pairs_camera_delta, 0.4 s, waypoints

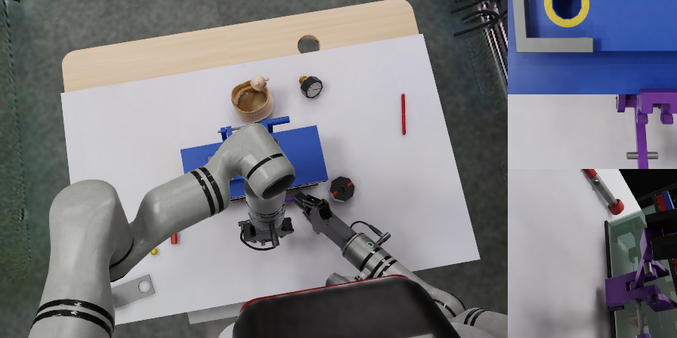R 93 62 940, -63 -55 54, -10 -64 -76, 11. L 26 128 882, 4 41 91, 98 -18 4, 15. Camera 984, 0 -18 -98

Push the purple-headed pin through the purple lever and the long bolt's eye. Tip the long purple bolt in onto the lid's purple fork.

R: position x=-10 y=+2 z=+0 rotation rx=+0.4 ry=+0.1 rz=+0.6 grip=-11 | L: position x=-1 y=+0 z=-1 rotation rx=-0.4 ry=+0.5 rz=+0.0 grip=-15
